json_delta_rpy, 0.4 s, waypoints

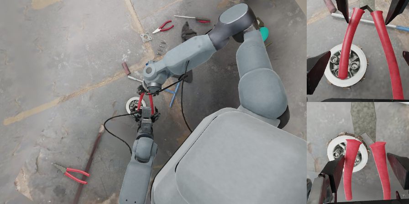R 345 -120 129, 5 14 -99, -79 -60 -13, 63. L 310 -70 134, 48 -52 -70, -79 -61 -8, 98. Camera 156 46 1332, 11 -13 -98, -76 -65 0

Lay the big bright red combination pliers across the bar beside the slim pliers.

{"right": {"position": {"x": -1.0, "y": 2.4, "z": 0.5}, "rotation": {"roll": 0.2, "pitch": 0.1, "yaw": 0.1}, "grip": 0.22}, "left": {"position": {"x": 6.1, "y": -5.9, "z": -13.2}, "rotation": {"roll": -0.1, "pitch": -0.2, "yaw": 0.0}, "grip": 0.97}}
